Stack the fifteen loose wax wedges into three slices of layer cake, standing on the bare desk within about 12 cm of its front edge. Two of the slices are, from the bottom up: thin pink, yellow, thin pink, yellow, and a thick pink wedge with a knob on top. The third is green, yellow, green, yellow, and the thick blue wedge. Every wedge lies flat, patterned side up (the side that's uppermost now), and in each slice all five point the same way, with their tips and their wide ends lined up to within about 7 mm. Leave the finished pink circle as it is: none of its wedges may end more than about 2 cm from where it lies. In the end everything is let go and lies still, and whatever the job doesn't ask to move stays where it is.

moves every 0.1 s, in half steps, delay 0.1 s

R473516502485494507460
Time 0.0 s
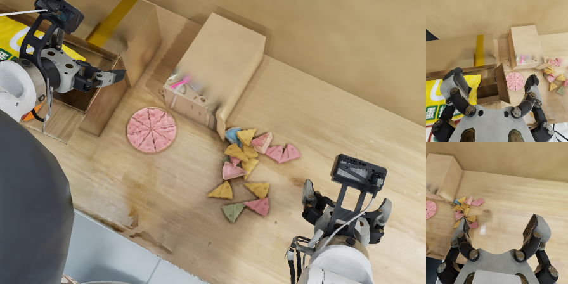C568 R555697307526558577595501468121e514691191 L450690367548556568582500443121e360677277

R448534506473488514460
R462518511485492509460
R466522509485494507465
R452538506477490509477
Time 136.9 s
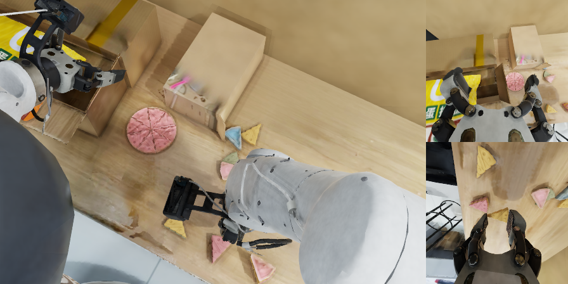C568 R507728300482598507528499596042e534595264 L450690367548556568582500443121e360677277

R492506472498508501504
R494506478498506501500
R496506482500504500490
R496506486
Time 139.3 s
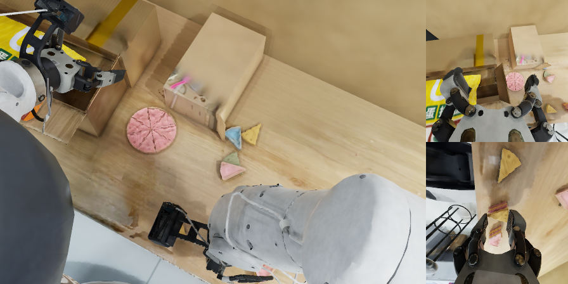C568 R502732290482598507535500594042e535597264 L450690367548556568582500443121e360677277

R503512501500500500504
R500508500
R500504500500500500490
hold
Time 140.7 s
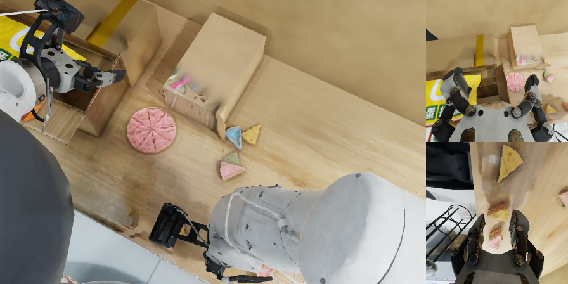C568 R502733289483598507536500593055e534598265 L450690367548556568582500443121e360677277

R505472527500490496486
R506472555500478488486
R504478556503482489491
R504486556503482489500
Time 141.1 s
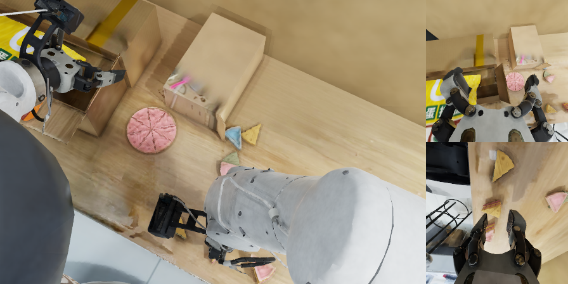C568 R503729295487599504527500596042e531595265 L450690367548556568582500443121e360677277

R506492564499476487500
R503494562501480490500
R503500562503480489500
R506502564502474485500e483532518
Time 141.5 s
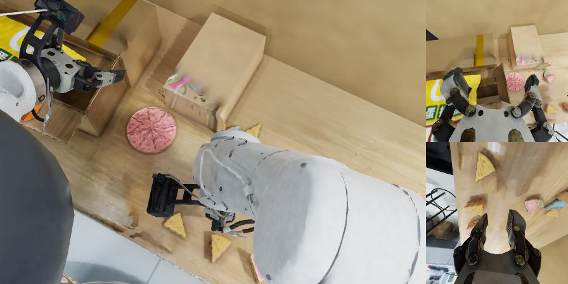C568 R504727306494600503512498599042e525596268 L450690367548556568582500443121e360677277

R505504570504470484500e485536518
R500508561503472486500
R499506536502482492500
R499506529504482491500
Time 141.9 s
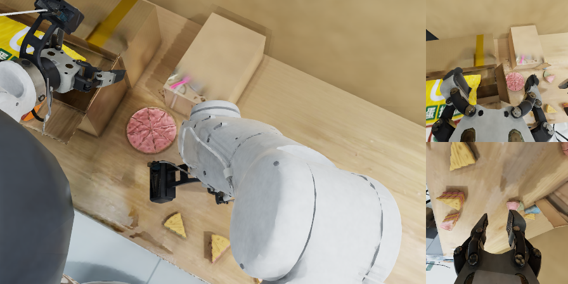C568 R505727318504600504493496600042e521601271 L450690367548556568582500443121e360677277

R504508530504478488500e504528507
R500508526502482492500e515532505
R496510521503484493500
R498508520504482491500
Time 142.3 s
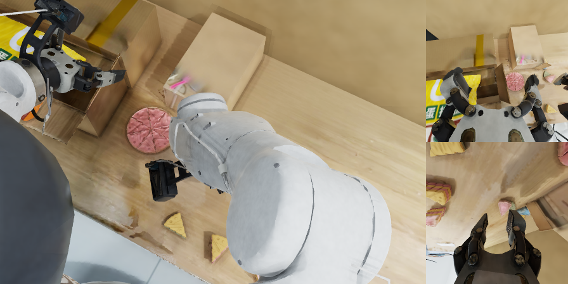C568 R505728324511599508479495598042e520605272 L450690367548556568582500443121e360677277

R499508514502484492500
R502506511501488495500e516520500
R502508508503488493500e522522498
R497512507504486495500
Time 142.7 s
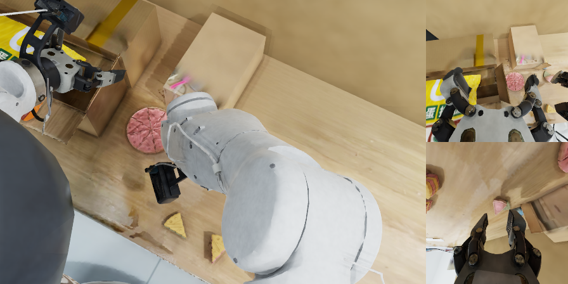C568 R506729327516598511467494594042e520608273 L450690367548556568582500443121e360677277

R497514507504484495500
R498514504503486493500
R500510500501492497500
R499506498e513512499
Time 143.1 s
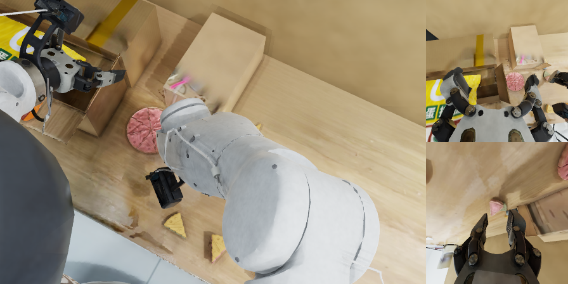C568 R505731329518597516458493591042e520610273 L450690367548556568582500443121e360677277

Re515510498
R498504497
hold
hold
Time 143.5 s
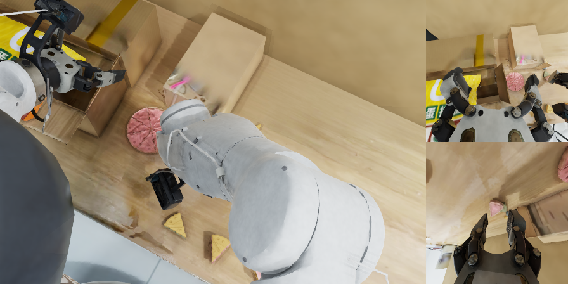C568 R505731329518597516458493590042e522611273 L450690367548556568582500443121e360677277

hold
R502508499503500501500
R502512499504498502500
R502516496504496502500
R503516498504496502500e525516494
R502512496e523516495
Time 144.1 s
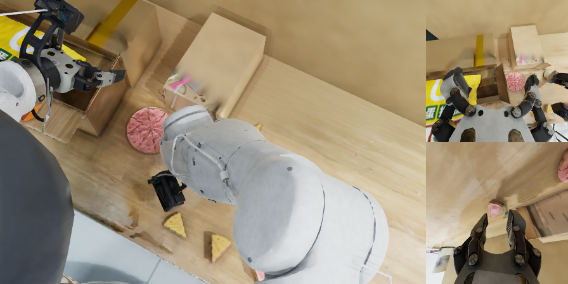C568 R506733329517597520456490589042e523612273 L450690367548556568582500443121e360677277

R500512496
R500514500
R502514503
R504514502
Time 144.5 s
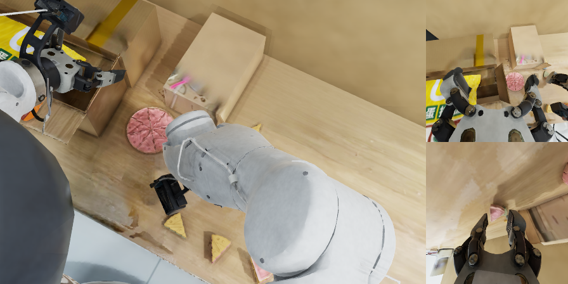C568 R506735329516597520456489589042e525615272 L450690367548556568582500443121e360677277

R502514503
R502512503e511518498
R502510503e512518497
R501510502
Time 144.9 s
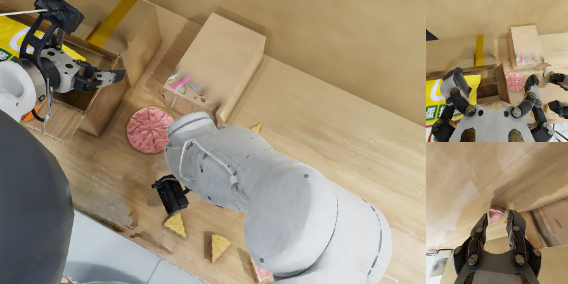C568 R507738330516597520455489589042e526618272 L450690367548556568582500443121e360677277

R501506502501502502479
R501502502501500502479
R501500502500500500487
R500500500500500500488
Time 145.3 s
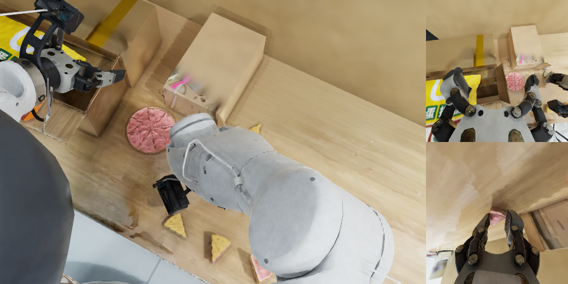C568 R507739330516597520456489589033e527619272 L450690367548556568582500443121e360677277

R500500500500500500488
R500500500500500500488
R500490500
R500478500
R501472490500516500490
R502474480498532501490
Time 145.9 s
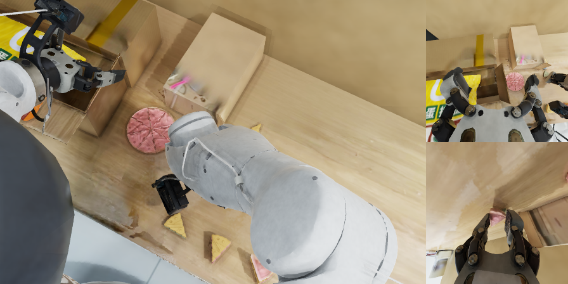C568 R507736329516597520458489590033e527618272 L450690367548556568582500443121e360677277

R497478469496536505490
R497478464499534505490
R498480462498534504490
R497482460496536505490
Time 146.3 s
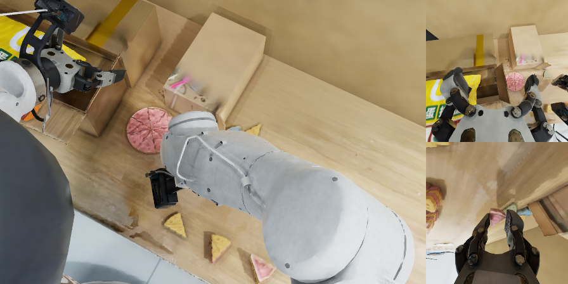C568 R507732322518597513482490598033e530615271 L450690367548556568582500443121e360677277

R497484464499536505490
R497486464498534504490
R497488464498534504490
R496488467499536505490
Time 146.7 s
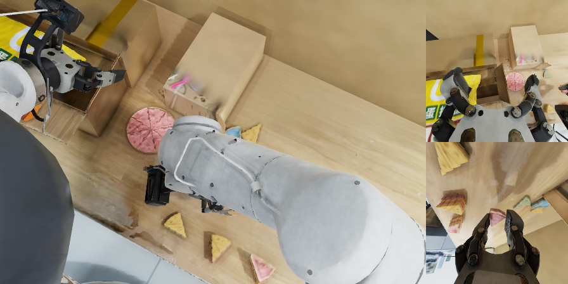C568 R506729315518598507509492599033e533613269 L450690367548556568582500443121e360677277

R499490468499536505490
R498492471500534504490
R498492471500534504490
R498492471499536505490
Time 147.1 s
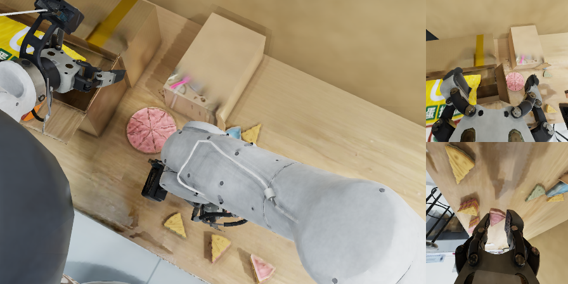C568 R506727308516599502535493593033e537612267 L450690367548556568582500443121e360677277

R498494473499536505490
R499496475500534504490
R496498474500534504490
R496498474500536507490
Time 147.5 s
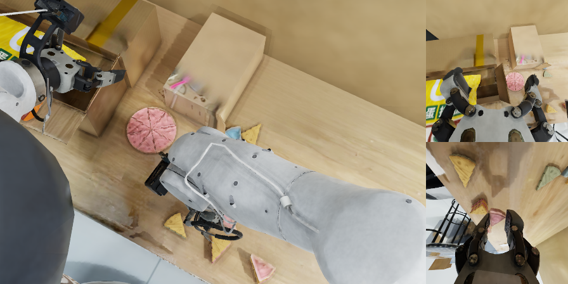C568 R506726303512599499558494581033e542612264 L450690367548556568582500443121e360677277

R497500476500536507490
R498502478501536506490
R496502479500534504490
R496502482500534504490
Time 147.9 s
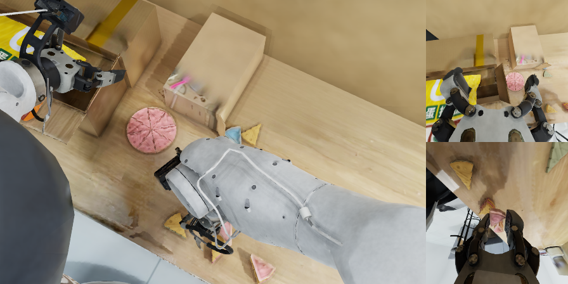C568 R506726298508600497578496563033e547614261 L450690367548556568582500443121e360677277

R495504484503536505490
R497504483503536505490
R498504485503534505490
R497504488503534505490
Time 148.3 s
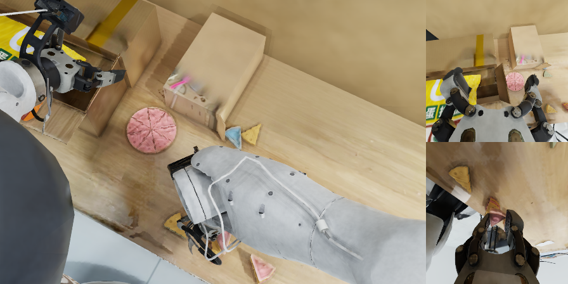C568 R505727295504600497592497540033e551616258 L450690367548556568582500443121e360677277

R497504488503536505490
R495504489502536503490
R497504490502534503490
R496506493503534505490
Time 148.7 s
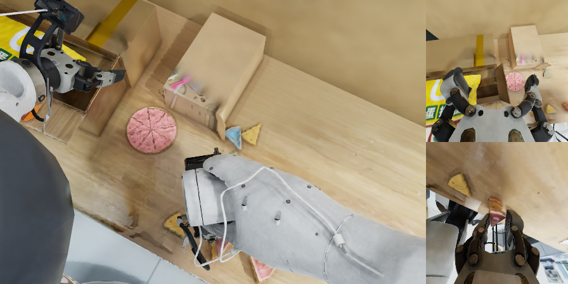C568 R505727294502600499599498515033e555620254 L450690367548556568582500443121e360677277

R497506495502520503490
R497504495
hold
hold
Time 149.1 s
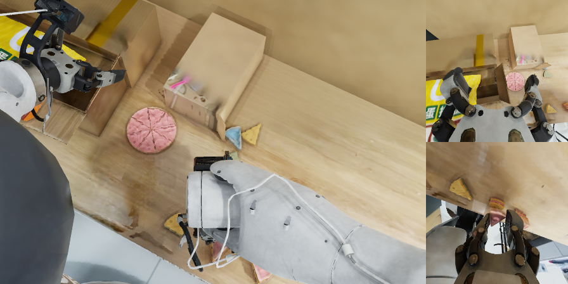C568 R505728293500600500600500503033e557623252 L450690367548556568582500443121e360677277

hold
R498504501
R498510501502504499490
R500514500
R499516498
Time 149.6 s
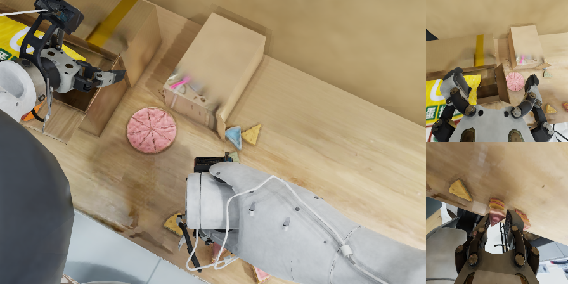C568 R505729293500600501600500502033e557624252 L450690367548556568582500443121e360677277

R501512502
R501510502e494492509
R501506502e494490509
R505502501
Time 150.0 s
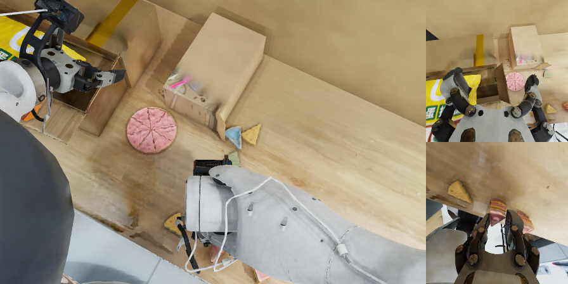C568 R504731292500600500600500501033e556625252 L450690367548556568582500443121e360677277

R504500502
R504500502
R502500503
R502500503
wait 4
R503500501500500500514
R500500500500498500509
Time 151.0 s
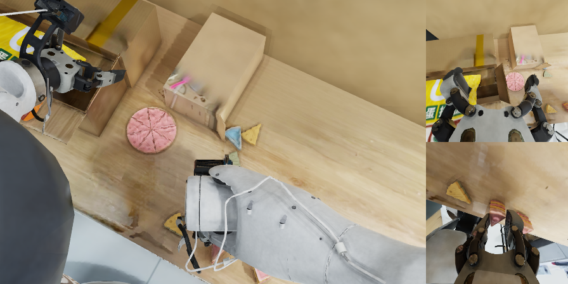C568 R505731293500600501600500502034e556624253 L450690367548556568582500443121e360677277

R500500500500500500505
hold
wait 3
R500480500
R500460500
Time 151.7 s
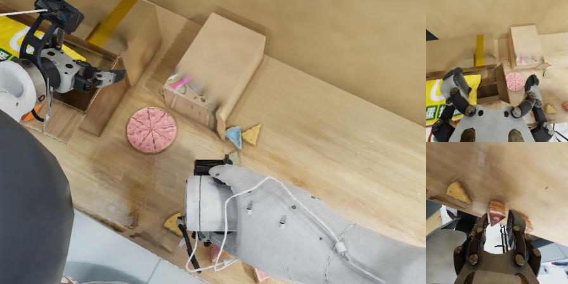C568 R505731293500600500600500502041e556624253 L450690367548556568582500443121e360677277

R503458531505494501500
R508470559510490501500
R509480558512494500500
R509496558510494501500
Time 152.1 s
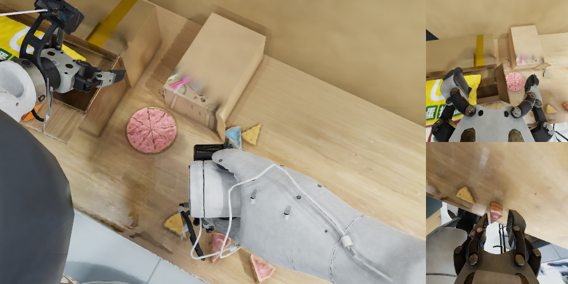C568 R505724299499600504600500505041e556619253 L450690367548556568582500443121e360677277

R507508566510492501500e477494523
R510512562509494499500e477498523
R510514559511492498500
R510520566513490499500
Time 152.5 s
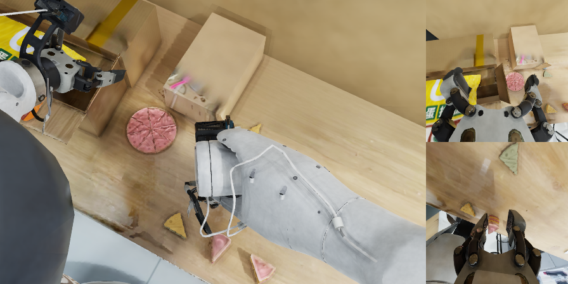C568 R507725312498599512599501510041e552619257 L450690367548556568582500443121e360677277

R508522559512492500500
R507524554513492502500
R506524548513490502500
R508524540510490501500
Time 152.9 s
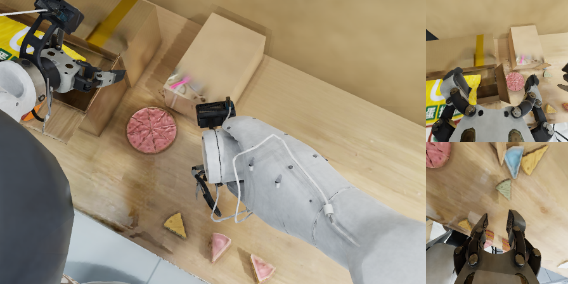C568 R508729324496598521599500517041e549622259 L450690367548556568582500443121e360677277

R505518532508492502500
R504512518
R501512513505496501500
R499514514507492500500
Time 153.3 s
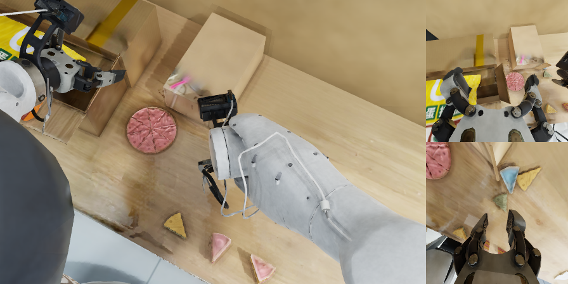C568 R509732330494596526598501521041e548625260 L450690367548556568582500443121e360677277

R502516511507494500500
R502514511505494501500
R502512508505494501500
R503510510507496500500
